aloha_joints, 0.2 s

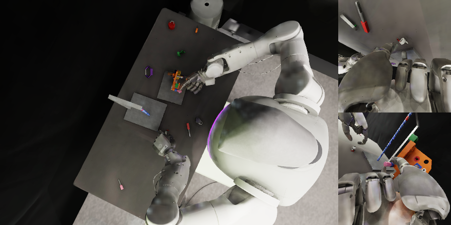R joints 33 -64 24 104 16 -3 -14, 385 -109 119, 32 93 17, 4 -19 98, 28, tips -52 -68 199, -49 -103 198, -29 -70 100, -9 -76 95, 8 -85 85. L joints 112 -36 -75 119 -67 -49 -30, 352 138 51, 4 -33 -94, 99 15 -1, 23, tips -45 81 193, -43 111 193, -23 78 97, -4 79 90, 17 85 83. Camera 347 107 1089, 4 -9 -100, -90 -44 0
[1.962, -0.624, -1.308, 2.074, -1.168, -0.849, -0.529, 0.23, -0.045, 0.081, 0.193, -0.043, 0.111, 0.193, -0.023, 0.078, 0.097, -0.004, 0.079, 0.090, 0.017, 0.085, 0.083, 0.578, -1.123, 0.414, 1.816, 0.286, -0.046, -0.253, 0.30, -0.052, -0.068, 0.199, -0.049, -0.103, 0.198, -0.029, -0.070, 0.100, -0.009, -0.076, 0.095, 0.008, -0.085, 0.085]

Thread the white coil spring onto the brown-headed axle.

[1.931, -0.612, -1.297, 2.053, -1.169, -0.861, -0.533, 0.25, -0.045, 0.081, 0.193, -0.043, 0.111, 0.193, -0.023, 0.078, 0.097, -0.004, 0.079, 0.090, 0.017, 0.085, 0.083, 0.578, -1.123, 0.414, 1.816, 0.286, -0.046, -0.253, 0.32, -0.052, -0.069, 0.199, -0.049, -0.102, 0.198, -0.029, -0.070, 0.100, -0.009, -0.076, 0.095, 0.008, -0.085, 0.085]
